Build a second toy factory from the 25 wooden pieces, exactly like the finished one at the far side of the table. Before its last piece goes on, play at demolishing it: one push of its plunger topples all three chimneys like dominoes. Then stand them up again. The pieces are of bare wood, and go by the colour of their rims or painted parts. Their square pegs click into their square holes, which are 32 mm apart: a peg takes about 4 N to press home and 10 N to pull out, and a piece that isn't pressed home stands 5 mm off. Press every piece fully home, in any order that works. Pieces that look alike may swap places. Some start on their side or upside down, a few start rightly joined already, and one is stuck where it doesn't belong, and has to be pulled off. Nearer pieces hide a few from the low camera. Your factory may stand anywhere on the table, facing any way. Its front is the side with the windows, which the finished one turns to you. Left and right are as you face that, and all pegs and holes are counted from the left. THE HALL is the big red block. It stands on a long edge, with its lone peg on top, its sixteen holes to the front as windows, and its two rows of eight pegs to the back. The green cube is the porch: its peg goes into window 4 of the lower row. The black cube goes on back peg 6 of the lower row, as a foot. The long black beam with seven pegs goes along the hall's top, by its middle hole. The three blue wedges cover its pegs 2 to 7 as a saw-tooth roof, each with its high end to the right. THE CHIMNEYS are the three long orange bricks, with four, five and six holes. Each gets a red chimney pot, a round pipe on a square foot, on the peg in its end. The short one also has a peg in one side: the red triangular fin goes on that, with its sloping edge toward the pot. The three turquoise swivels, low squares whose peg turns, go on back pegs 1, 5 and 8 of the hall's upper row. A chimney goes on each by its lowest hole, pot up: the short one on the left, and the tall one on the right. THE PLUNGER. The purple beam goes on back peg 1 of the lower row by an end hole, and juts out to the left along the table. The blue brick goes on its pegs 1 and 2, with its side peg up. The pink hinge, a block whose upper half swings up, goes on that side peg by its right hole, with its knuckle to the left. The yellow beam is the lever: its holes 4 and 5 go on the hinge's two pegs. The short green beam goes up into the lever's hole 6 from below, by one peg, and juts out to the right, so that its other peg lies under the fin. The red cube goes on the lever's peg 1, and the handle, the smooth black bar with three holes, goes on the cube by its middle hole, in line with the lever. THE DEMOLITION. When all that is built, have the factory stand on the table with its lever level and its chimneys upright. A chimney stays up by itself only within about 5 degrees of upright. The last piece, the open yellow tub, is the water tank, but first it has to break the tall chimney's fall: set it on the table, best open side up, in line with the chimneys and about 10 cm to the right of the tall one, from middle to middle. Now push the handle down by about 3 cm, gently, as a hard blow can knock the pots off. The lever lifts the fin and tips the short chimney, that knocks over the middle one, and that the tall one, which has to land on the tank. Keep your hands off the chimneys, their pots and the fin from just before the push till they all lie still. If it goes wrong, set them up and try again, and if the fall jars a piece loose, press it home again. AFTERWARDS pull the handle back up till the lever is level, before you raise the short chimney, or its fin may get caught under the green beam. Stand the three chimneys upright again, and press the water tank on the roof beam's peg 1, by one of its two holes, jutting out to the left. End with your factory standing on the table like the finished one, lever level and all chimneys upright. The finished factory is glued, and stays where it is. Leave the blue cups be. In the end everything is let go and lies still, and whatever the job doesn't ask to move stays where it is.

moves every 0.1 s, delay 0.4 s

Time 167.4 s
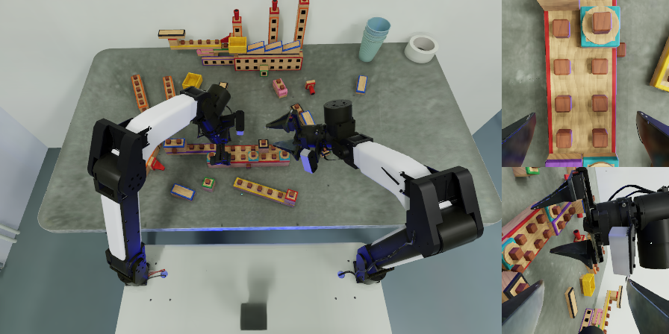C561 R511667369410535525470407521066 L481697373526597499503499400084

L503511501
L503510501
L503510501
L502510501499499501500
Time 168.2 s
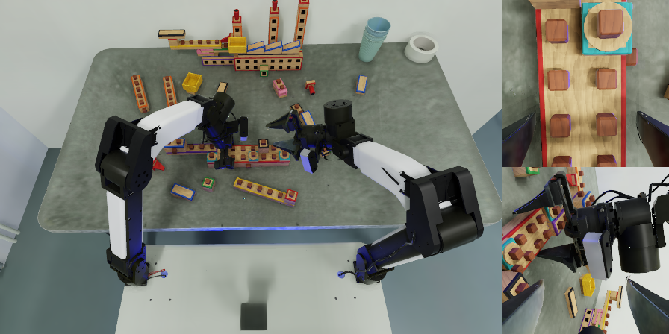C561 R511667369410535525470407521066 L483704373526597499502498400084

L500502501500499500460
L500502501500499500460
L500502500500499500460
L500502500500499500460
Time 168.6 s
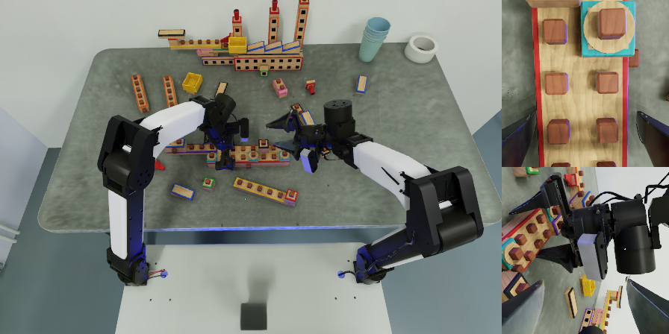C561 R511667369410535525470407521066 L484705373526597498502497400077

L500502500500499500460
hold
hold
hold
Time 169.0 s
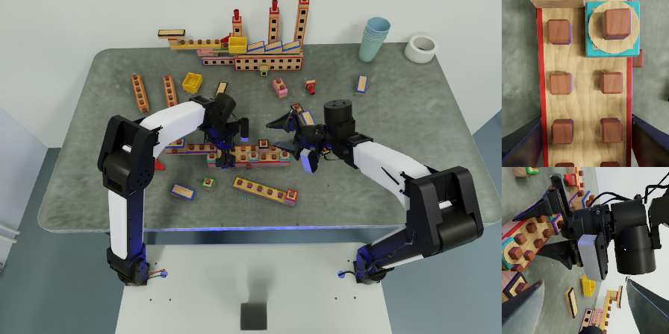C561 R511667369410535525470407521066 L484705374526597499502498400064

hold
R500485500 L499484497500497500490
R500470500 L498466494500494500490
R500475500 L496457489500486500490
R500492498 L497454487502481498490
R500503498 L498464486503478498490
R500502499 L495472484501478499490
L495478485502477499490
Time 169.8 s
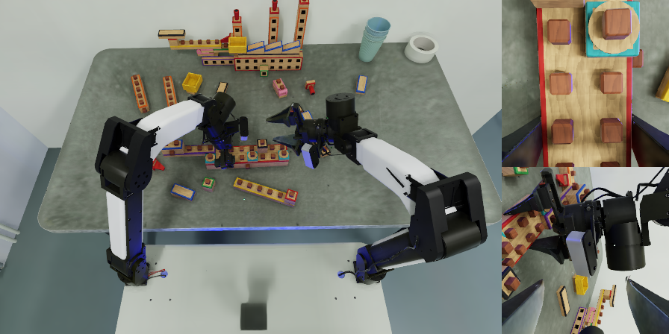C561 R511659370410534526470407520066 L482700371524597498508496400064

L496480486502477498490
L496482488503477498490
L497484489504477498490
L497485489504477498490
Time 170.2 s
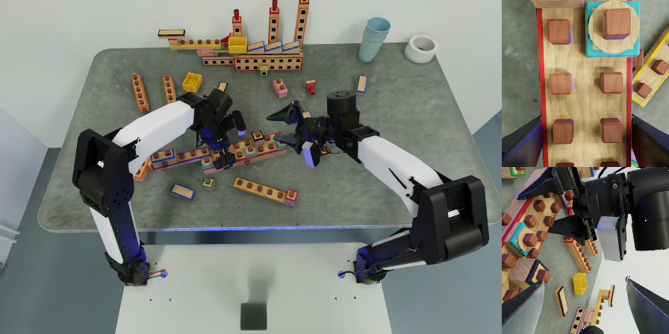C561 R511659369410535526470407521066 L481689364523597504533496406064

L496485489504476498490
L496485489504476498490
L496485490505476498490
L495488489504477498490
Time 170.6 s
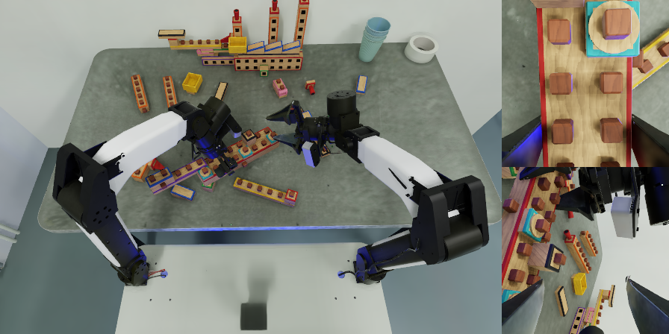C561 R511659369410535526470407521066 L479686357520598510558496418064

L495491489504476499490
L494496489504476499490
L494499489505476499490
L495503491505478499490
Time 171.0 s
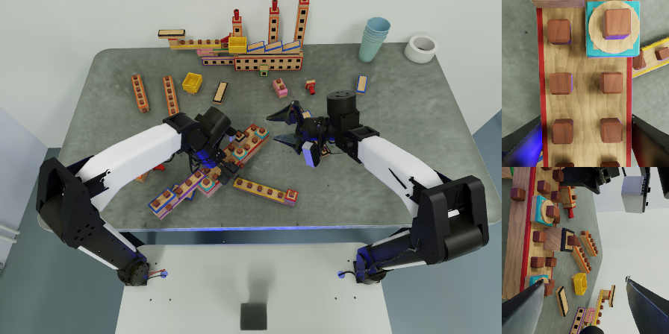C561 R511659369410535526470407521066 L477684350516598515578497437064

L496503496506481499490
L497503499506484498490
L498498503506489498490
L501496507506494499490
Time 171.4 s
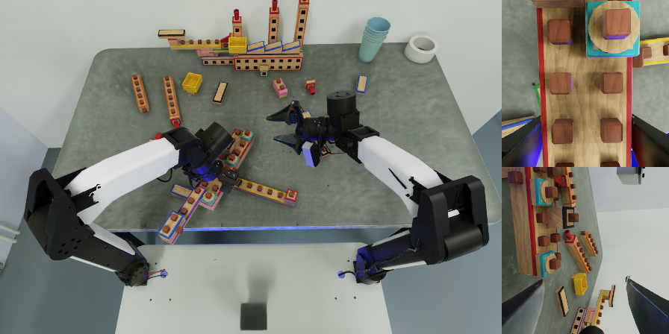C561 R511659369410535526470407521066 L475685342510598518592498460064

L502496508506497499490
L502498508506498499490
L502499507506499500490
L502498508506499500490
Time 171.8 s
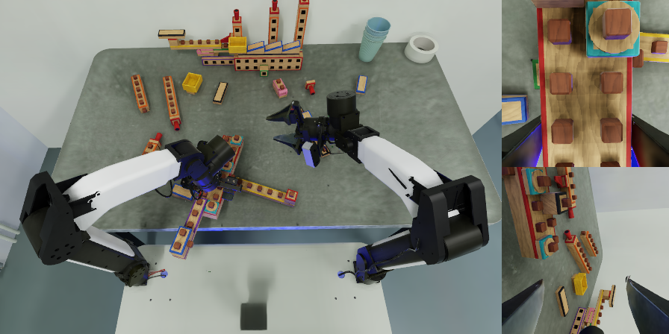C561 R511659369410535526470407521066 L474689338506598519597499475064

L503499508505499499490
L502499508505499499490
L502499507505499499490
L502497507505499499490
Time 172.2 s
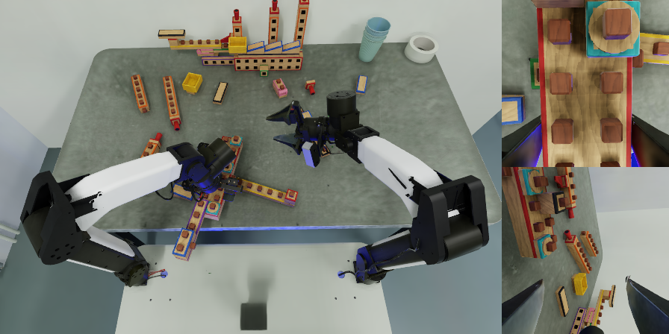C561 R511659369410535525470407521066 L474691338506598520597499476064

L502495508505499500490
L502493508505499500490
L501493509505499499490
L501492509506499499490
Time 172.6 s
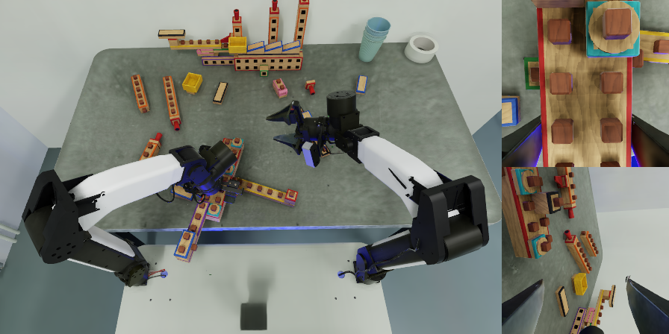C561 R511659369410535525470407521066 L475693338507598520597498476064

L501492509506500499490
L501493507505500500490
L501496505
L500497503
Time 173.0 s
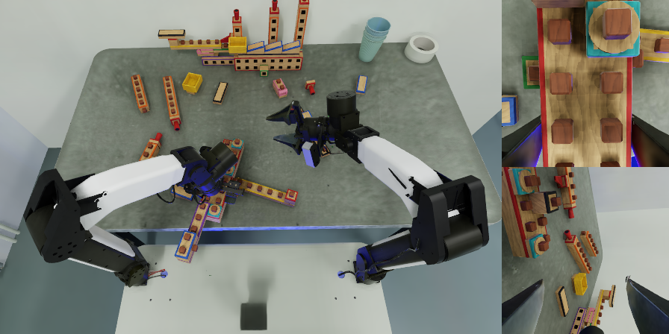C561 R511659369410535526470407521066 L475693337506598520597499477064

hold
hold
hold
hold
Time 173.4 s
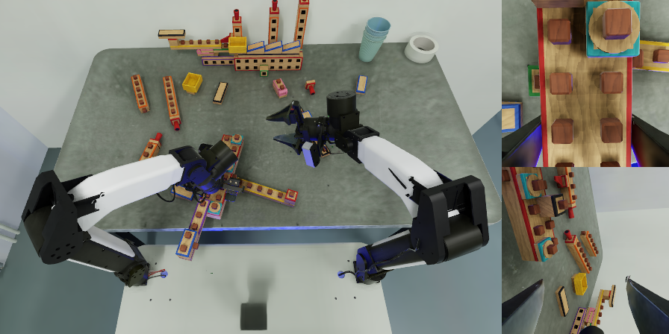C561 R511659369410535526470407521066 L475692339506597524597500477064

hold
L492500502
L486500503
L486501503
L489503501
L491503500498502499490
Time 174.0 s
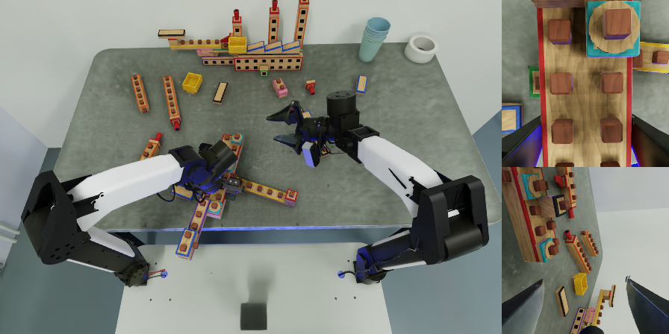C561 R511659369410535526470407521066 L475691340506597525597500476064

L492502500
L493502500
L494502499
L498502498
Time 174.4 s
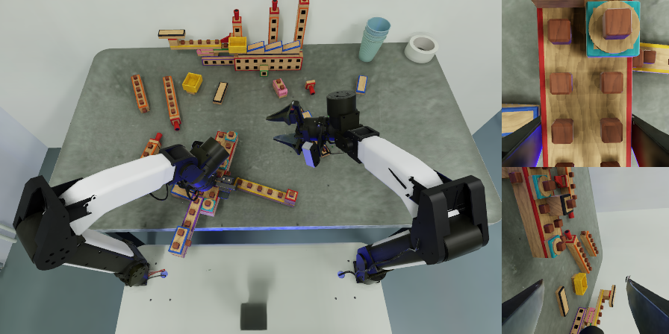C561 R511659369410535526470407521066 L470691341506596526597500477064

L502502497
L503502495
L503502495
L503502495
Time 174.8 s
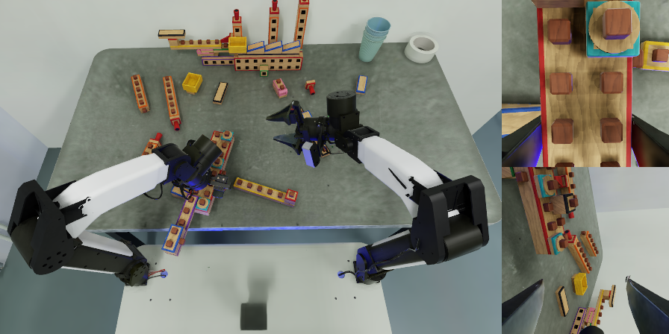C561 R511659369410535526470407521066 L467691342506596526597500476064

L503502495
L502502496
L501502497
L501502497
